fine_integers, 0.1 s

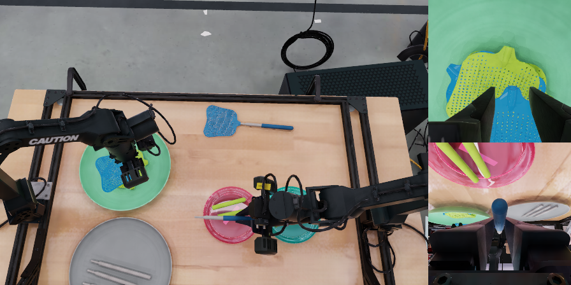R -21 -97 110, 0 76 -65, -100 1 1, 12. L 136 195 65, 3 -6 -100, -91 -41 0, 29. Camera -189 -28 1021, 37 0 -93, 2 -100 1
-2135,-9695,11019,-16955,17182,7987,1218,13583,19461,6487,26081,-16857,875,2869

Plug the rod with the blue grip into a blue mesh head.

-2135,-9695,11020,-16967,17179,7978,0,10573,16635,8446,25260,-18126,773,2332
